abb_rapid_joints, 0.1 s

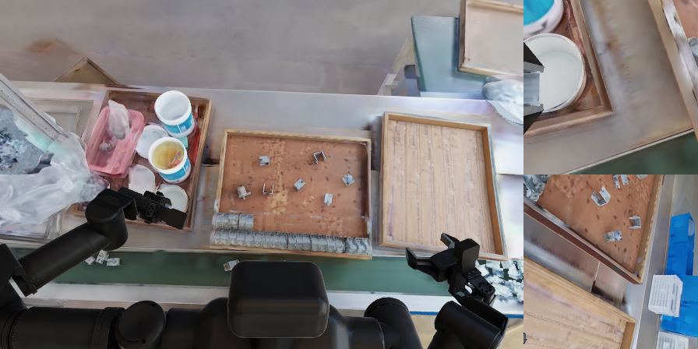R joints 35 -8 -53 -140 -6 43 69, 260 -419 215, 75 35 -56, 40 -92 -4, 107. L joints 109 89 82 -131 -10 22 -52, 335 335 137, 20 -10 -98, -92 31 -22, 30. Camera 47 19 1227, 36 2 -93, 5 -100 0
T_ROB_R: MoveAbsJ [35.4,-8.0,-53.3,-139.8,-6.0,43.1,68.6], vmax, fine, tool0;
T_ROB_R: g_MoveTo 106.6;
T_ROB_L: MoveAbsJ [108.7,89.2,82.3,-130.6,-9.7,22.2,-52.2], vmax, fine, tool0;
T_ROB_L: g_MoveTo 29.5;

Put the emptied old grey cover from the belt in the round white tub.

T_ROB_L: MoveAbsJ [108.1,92.8,82.5,-125.0,-13.3,18.1,-53.8], vmax, fine, tool0;
T_ROB_L: g_MoveTo 0.0;
